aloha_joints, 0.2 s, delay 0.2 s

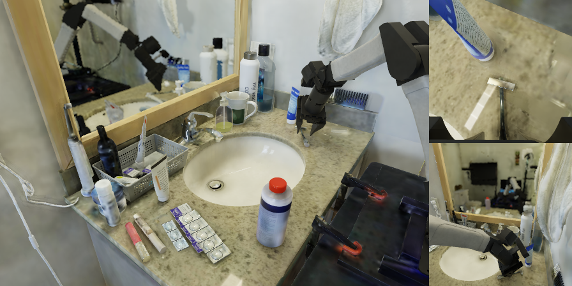R joints -36 128 93 -23 8 24, 413 -305 30, 34 -42 -84, -86 -50 -11, 43. Camera 122 578 495, 53 -68 -50, -79 -61 -1
[-0.627, 2.236, 1.620, -0.396, 0.134, 0.416, 0.58]

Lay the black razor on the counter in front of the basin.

[-0.635, 2.271, 1.654, -0.407, 0.116, 0.396, 0.58]
